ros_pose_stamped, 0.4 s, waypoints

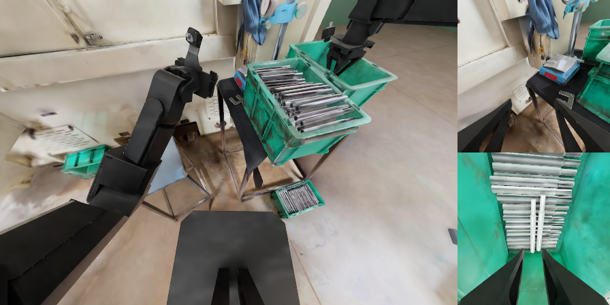R 677 -326 106, -5 -3 -100, 39 -92 1, 29. L 645 104 121, 90 -33 -30, -39 -90 -17, 67. Base. Camera 219 29 352, 50 0 -86, 1 -100 1
right_pose: {position: {x: 0.6774, y: -0.3264, z: 0.1064}, orientation: {x: 0.980, y: 0.197, z: -0.030, w: 0.012}}
right_gripper: {position: 0.0287}
left_pose: {position: {x: 0.6450, y: 0.1044, z: 0.1211}, orientation: {x: 0.776, y: -0.212, z: 0.591, w: 0.051}}
left_gripper: {position: 0.0669}
base: {forward: 0.0000, left: 0.0000, turn_left: 0.000}

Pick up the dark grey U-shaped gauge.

right_pose: {position: {x: 0.6706, y: -0.3195, z: 0.1585}, orientation: {x: 0.981, y: 0.192, z: -0.031, w: 0.012}}
right_gripper: {position: 0.0294}
left_pose: {position: {x: 0.6102, y: 0.0785, z: 0.1268}, orientation: {x: 0.752, y: -0.205, z: 0.625, w: 0.035}}
left_gripper: {position: 0.0667}
base: {forward: 0.0000, left: 0.0000, turn_left: 0.001}
